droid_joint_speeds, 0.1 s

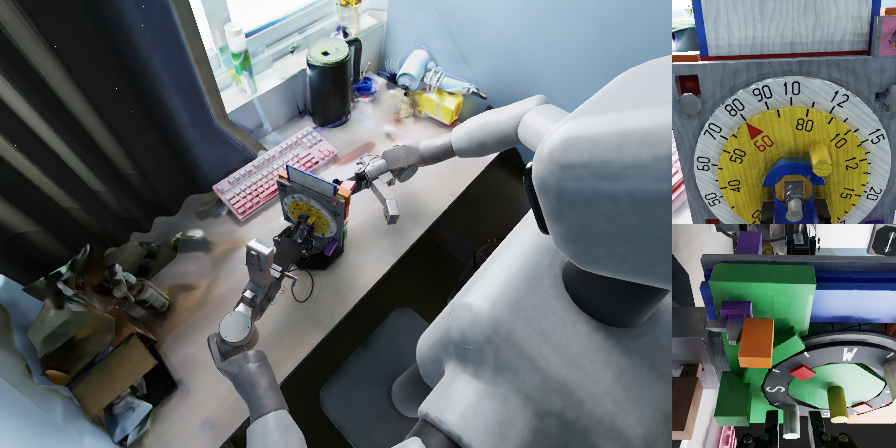R joints 60 38 -107 -58 -47 -35 -58, 468 -47 105, 21 98 2, 0 -2 100, 21. L joints -7 29 25 -85 -28 -10 -53, 427 28 117, 30 -95 -1, -95 -30 0, 27. Camera 91 256 798, 37 -36 -85, -69 -72 0

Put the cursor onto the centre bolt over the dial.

[0.00, 0.00, 0.00, 0.00, 0.00, 0.00, 0.00, 0.70, -0.07, -0.02, 0.03, 0.13, 0.34, -0.55, 0.05, 1.00]
